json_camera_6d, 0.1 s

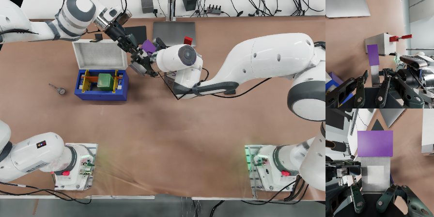R -123 -210 817, -60 -8 79, 64 54 54, 79. L -122 -270 798, 65 54 53, 59 7 -80, 51. Camera 933, -2 -31 -95
{"right": {"position": [-0.123, -0.210, 0.817], "rotation": [0.473, -0.840, 0.268, 0.645, 0.536, 0.545], "gripper": 0.079}, "left": {"position": [-0.122, -0.270, 0.798], "rotation": [0.475, -0.836, 0.276, 0.592, 0.071, -0.803], "gripper": 0.051}}

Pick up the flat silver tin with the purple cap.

{"right": {"position": [-0.122, -0.210, 0.816], "rotation": [0.474, -0.839, 0.267, 0.645, 0.537, 0.543], "gripper": 0.038}, "left": {"position": [-0.118, -0.263, 0.807], "rotation": [0.459, -0.844, 0.276, 0.608, 0.072, -0.791], "gripper": 0.051}}
